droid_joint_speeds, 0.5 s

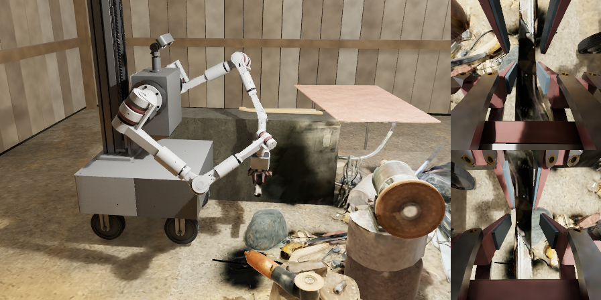R joints 143 -82 -120 -74 55 103 -52, 501 -69 309, 0 44 -90, 100 -1 -1, 49. L joints -27 98 66 -86 -15 -25 -94, 498 -31 302, -1 -42 -91, -100 0 1, 32. Camera 525 -1838 1114, -10 93 -34, 99 11 0

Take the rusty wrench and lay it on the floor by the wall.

[0.08, 0.13, 0.21, -0.19, 0.02, 0.22, 0.33, 0.37, 0.00, -0.01, 0.02, -0.04, -0.02, 0.05, -0.03, 1.00]
